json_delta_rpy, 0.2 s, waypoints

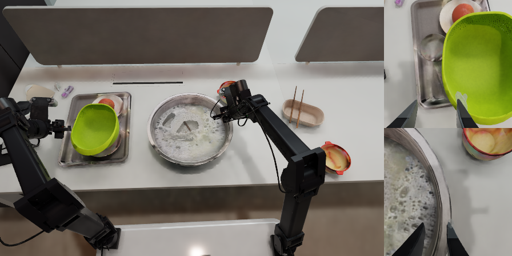R 460 -117 149, 47 17 -87, 34 -94 0, 26. L 316 499 227, 57 0 -82, 1 -100 0, 43. Camera -97 24 915, 54 1 -84, 4 -100 2

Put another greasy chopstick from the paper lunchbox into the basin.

{"right": {"position": {"x": 18.4, "y": -62.1, "z": 0.0}, "rotation": {"roll": 0.0, "pitch": -0.3, "yaw": -6.3}, "grip": 0.30}, "left": {"position": {"x": -0.4, "y": -0.5, "z": -0.4}, "rotation": {"roll": 0.3, "pitch": 0.3, "yaw": -0.1}, "grip": 0.50}}
